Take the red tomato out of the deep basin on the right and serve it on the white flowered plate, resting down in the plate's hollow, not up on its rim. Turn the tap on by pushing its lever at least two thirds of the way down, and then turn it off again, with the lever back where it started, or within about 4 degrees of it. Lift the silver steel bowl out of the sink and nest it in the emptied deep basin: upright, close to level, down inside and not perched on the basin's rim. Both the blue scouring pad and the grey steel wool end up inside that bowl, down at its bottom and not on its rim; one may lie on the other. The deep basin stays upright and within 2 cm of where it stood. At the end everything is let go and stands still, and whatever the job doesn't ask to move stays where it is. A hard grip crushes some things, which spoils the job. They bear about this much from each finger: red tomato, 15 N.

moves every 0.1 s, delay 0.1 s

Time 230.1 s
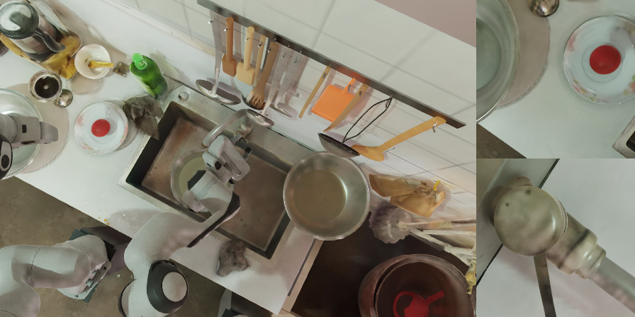C581 R508839316565507576457421544065e448751202 L351780303500600500599500514077e360701186

R500508514499496502500
R498508512499496502500
R497508510499497502500
R495507508499497502500
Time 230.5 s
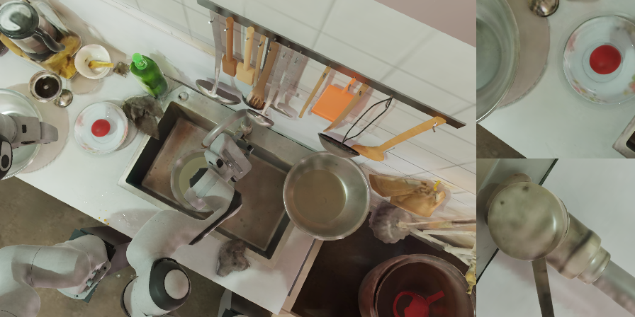C581 R510839317565507576457421544065e449752203 L351780303500600500599500514077e360701186

R495507507499497502500
R495507506499497502500
R495507506499497502500
R496506506500497502500
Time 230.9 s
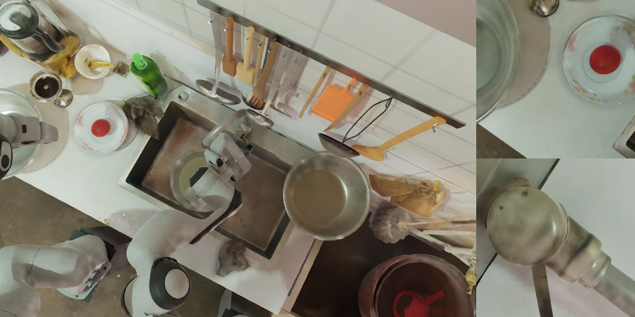C581 R509840318564508576457421544065e449753204 L351780303500600500599500514077e360701186

R498504505
R500501503
hold
R501498500
